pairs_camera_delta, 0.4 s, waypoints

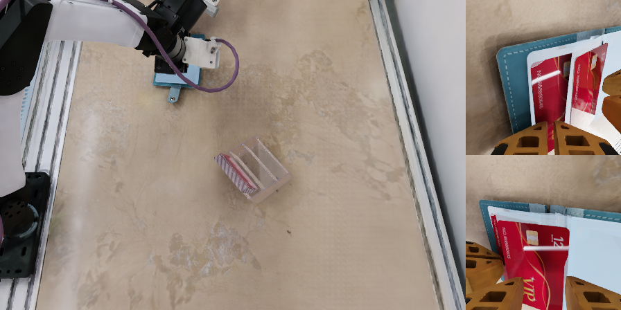R -122 -225 917, 3 -9 100, -9 99 9, 27. L -129 -282 953, -6 89 46, -5 46 -89, 0. Camera 753, 1 -44 -90

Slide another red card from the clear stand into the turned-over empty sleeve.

R: position x=+0 y=-3 z=-10 rotation rx=+0.5 ry=-0.1 rz=-0.4 grip=+1 | L: position x=-2 y=-2 z=+0 rotation rx=-0.4 ry=-0.2 rz=+0.2
